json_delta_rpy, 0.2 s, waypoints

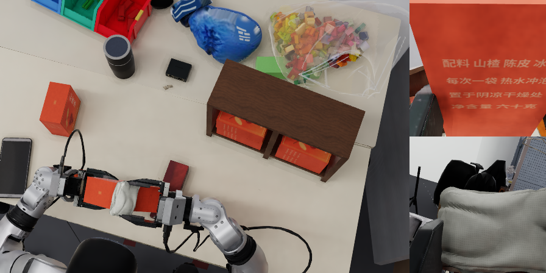R 188 24 328, -16 98 12, 95 12 28, 56. L 205 75 234, 4 -93 37, -96 -14 -24, 49. Camera 42 -174 1392, 28 8 -96, 30 -95 0

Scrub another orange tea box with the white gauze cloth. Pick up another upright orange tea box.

{"right": {"position": {"x": 17.7, "y": -34.9, "z": -43.0}, "rotation": {"roll": -1.1, "pitch": -0.9, "yaw": -0.4}, "grip": 0.20}, "left": {"position": {"x": 0.0, "y": 0.9, "z": 1.7}, "rotation": {"roll": 0.0, "pitch": 0.0, "yaw": 0.1}, "grip": 0.08}}
